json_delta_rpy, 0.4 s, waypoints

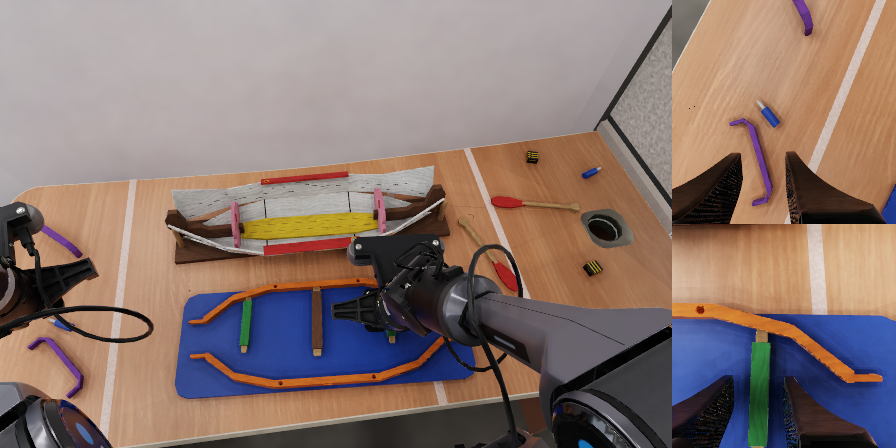R 231 -104 25, 34 -2 -94, -6 -100 0, 32. L 243 336 122, 28 21 -94, 43 -90 -7, 28. Camera -31 6 646, 56 -7 -83, -12 -99 0

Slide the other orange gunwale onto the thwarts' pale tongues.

{"right": {"position": {"x": -19.7, "y": 11.0, "z": 36.7}, "rotation": {"roll": -5.7, "pitch": 4.8, "yaw": 17.3}, "grip": 0.33}, "left": {"position": {"x": -2.2, "y": -22.0, "z": -4.0}, "rotation": {"roll": -0.9, "pitch": 1.0, "yaw": -3.7}}}
